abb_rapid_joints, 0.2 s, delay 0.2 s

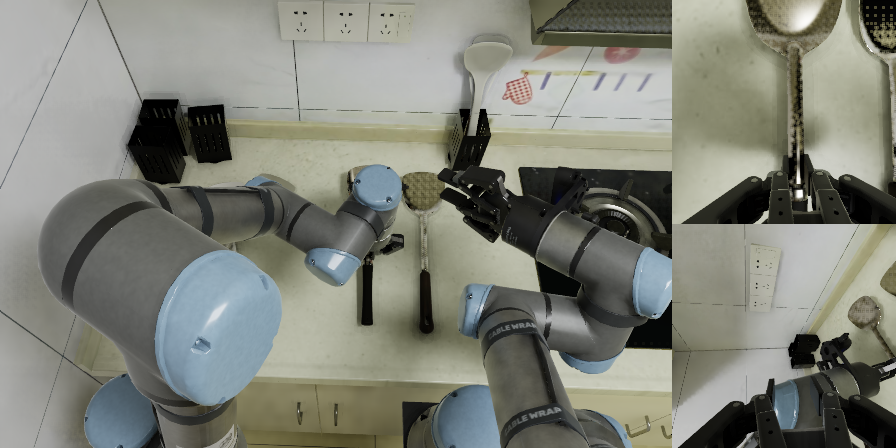R joints -97 -64 -152 12 143 66, 324 -209 343, 64 73 -24, -11 -23 -97, 42. L joints -121 -104 -125 -34 94 -31, 369 -103 34, 16 0 -99, -1 -100 0, 18. Camera -157 -55 994, 53 2 -85, 4 -100 0
T_ROB_R: MoveAbsJ [-97.3,-64.0,-152.4,12.2,143.4,66.2], vmax, fine, tool0;
T_ROB_R: g_MoveTo 41.8;
T_ROB_L: MoveAbsJ [-121.1,-104.0,-124.5,-33.7,94.4,-30.8], vmax, fine, tool0;
T_ROB_L: g_MoveTo 18.0;

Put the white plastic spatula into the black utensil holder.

T_ROB_R: MoveAbsJ [-98.5,-63.2,-153.0,13.9,146.8,70.7], vmax, fine, tool0;
T_ROB_R: g_MoveTo 42.0;
T_ROB_L: MoveAbsJ [-121.6,-106.1,-124.8,-31.5,94.9,-31.3], vmax, fine, tool0;
T_ROB_L: g_MoveTo 39.1;
